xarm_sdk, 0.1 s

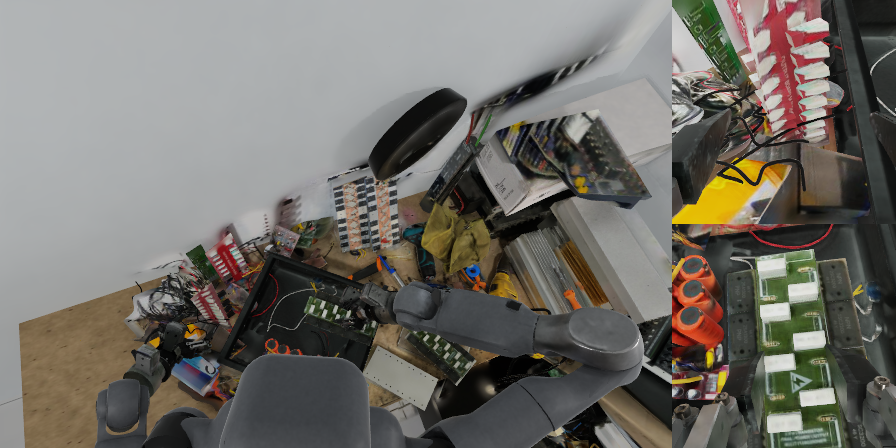R 357 -32 184, 14 56 -82, 97 -25 -1, 43. L 301 333 188, 78 -21 -59, -27 -96 -2, 88. Camera 0 -32 1351, 48 2 -88, 8 -100 2
right.set_servo_cartesian([357.0, -32.0, 184.4, -179.5, -34.9, 75.0])
right.set_gripper_position(413)
left.set_servo_cartesian([301.2, 333.1, 188.0, -177.7, -53.7, -17.7])
left.set_gripper_position(850)

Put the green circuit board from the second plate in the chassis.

right.set_servo_cartesian([371.1, -0.8, 173.9, -179.8, -34.8, 75.6])
right.set_gripper_position(0)
